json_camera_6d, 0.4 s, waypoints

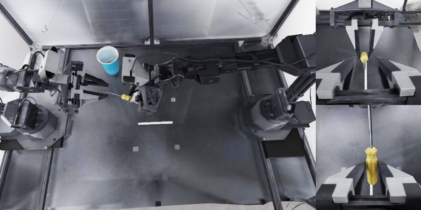R -87 -24 670, -65 33 68, -5 -91 40, 17. L -158 -44 608, 94 9 33, 5 91 -42, 30. Camera 847, 0 -41 -91
{"right": {"position": [-0.087, -0.024, 0.670], "rotation": [-0.758, -0.230, -0.610, -0.046, -0.914, 0.402], "gripper": 0.017}, "left": {"position": [-0.158, -0.044, 0.608], "rotation": [0.338, -0.410, -0.847, 0.055, 0.907, -0.418], "gripper": 0.030}}

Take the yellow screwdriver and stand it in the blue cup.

{"right": {"position": [-0.087, -0.023, 0.670], "rotation": [-0.760, -0.227, -0.609, -0.047, -0.915, 0.400], "gripper": 0.000}, "left": {"position": [-0.155, -0.042, 0.619], "rotation": [0.340, -0.411, -0.846, 0.059, 0.907, -0.417], "gripper": 0.030}}
